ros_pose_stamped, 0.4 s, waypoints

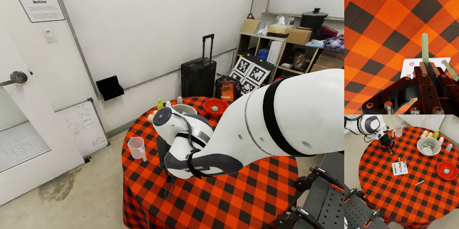R 599 140 92, -1 -41 -91, 82 -53 23, 8. Camera 304 512 709, 59 -52 -62, -69 -73 -4
pose: {position: {x: 0.5990, y: 0.1404, z: 0.0920}, orientation: {x: 0.868, y: 0.450, z: -0.099, w: 0.184}}
gripper: {position: 0.0083}

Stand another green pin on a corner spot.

pose: {position: {x: 0.5906, y: 0.1240, z: 0.1002}, orientation: {x: 0.766, y: 0.547, z: -0.223, w: 0.253}}
gripper: {position: 0.0004}
